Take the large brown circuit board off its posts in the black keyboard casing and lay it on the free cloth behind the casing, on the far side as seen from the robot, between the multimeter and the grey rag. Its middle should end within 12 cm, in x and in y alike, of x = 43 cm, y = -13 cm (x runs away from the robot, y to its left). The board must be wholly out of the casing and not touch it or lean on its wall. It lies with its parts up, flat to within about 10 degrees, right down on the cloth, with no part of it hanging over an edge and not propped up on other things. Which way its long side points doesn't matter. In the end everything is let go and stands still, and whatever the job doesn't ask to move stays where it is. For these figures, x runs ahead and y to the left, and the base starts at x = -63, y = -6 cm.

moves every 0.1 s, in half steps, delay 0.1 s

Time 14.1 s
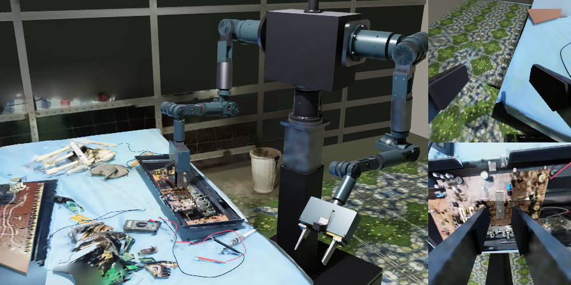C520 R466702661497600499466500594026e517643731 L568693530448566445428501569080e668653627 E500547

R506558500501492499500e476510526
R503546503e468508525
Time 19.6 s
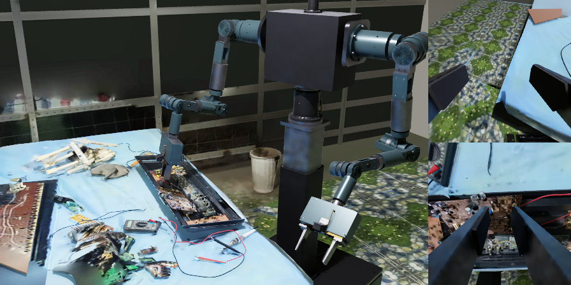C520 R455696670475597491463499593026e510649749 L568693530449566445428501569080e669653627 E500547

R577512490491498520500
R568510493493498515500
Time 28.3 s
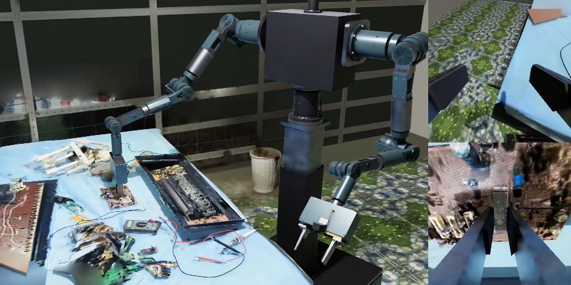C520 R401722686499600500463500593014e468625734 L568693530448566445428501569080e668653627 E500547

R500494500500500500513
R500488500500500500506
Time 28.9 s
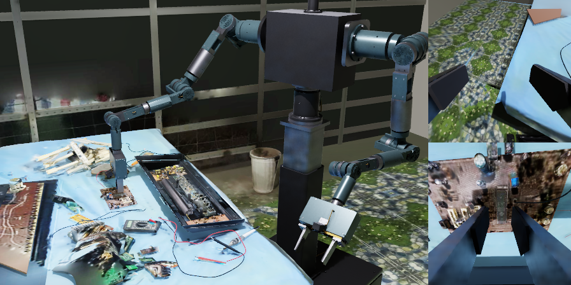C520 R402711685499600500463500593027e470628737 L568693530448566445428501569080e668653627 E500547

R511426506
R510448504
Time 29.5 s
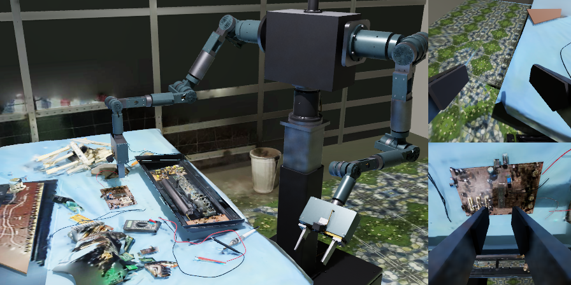C520 R404701686499600499463500593027e472631739 L568693530448566445428501569080e668653627 E500547

hold
hold
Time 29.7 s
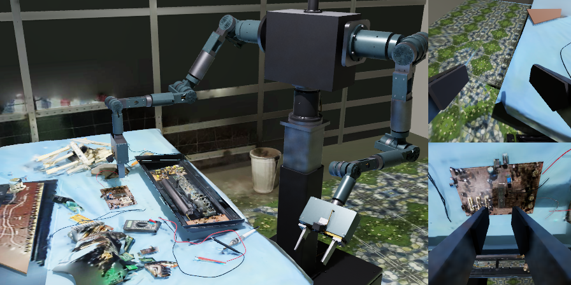C520 R404701686499600499463500593027e472631739 L568693530448566445428501569080e668653627 E500547

hold
hold
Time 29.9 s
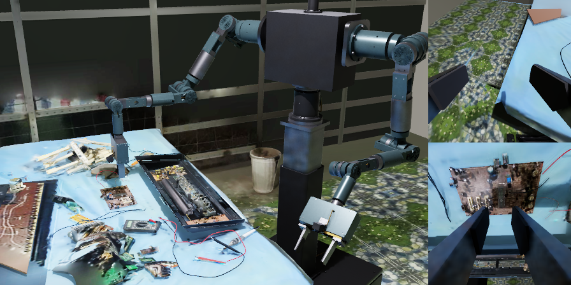C520 R404701686499600499463500593027e472631739 L568693530448566445428501569080e668653627 E500547

hold
hold
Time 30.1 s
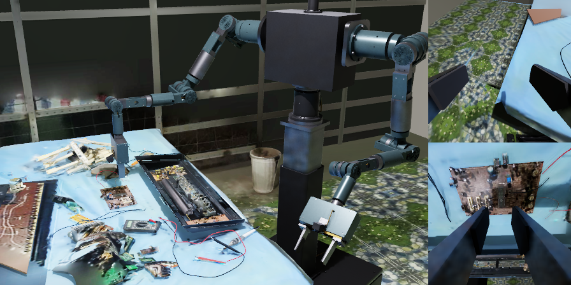C520 R404701686499600499463500593027e472631739 L568693530448566445428501569080e668653627 E500547

hold
hold
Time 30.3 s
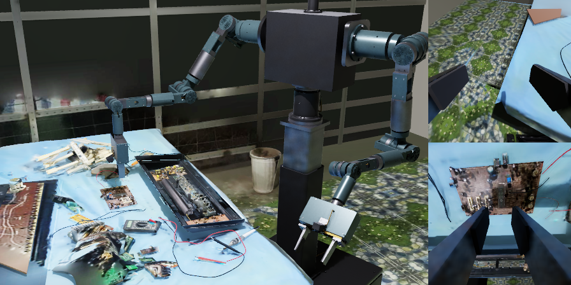C520 R404701686499600499463500593027e472631739 L568693530448566445428501569080e668653627 E500547

hold
hold
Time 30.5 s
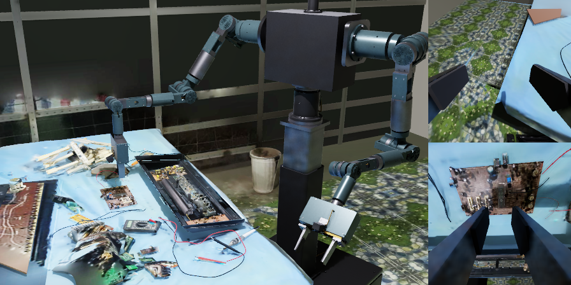C520 R404701686499600499463500593027e472631739 L568693530448566445428501569080e668653627 E500547

hold
hold
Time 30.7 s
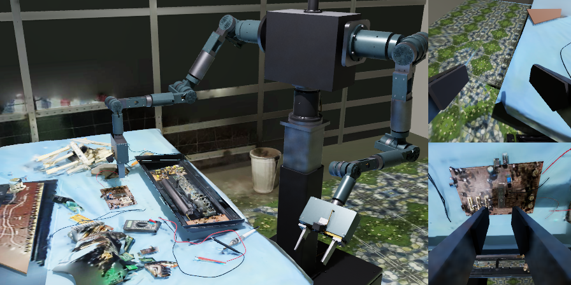C520 R404701686499600499463500593027e472631739 L568693530448566445428501569080e668653627 E500547

done
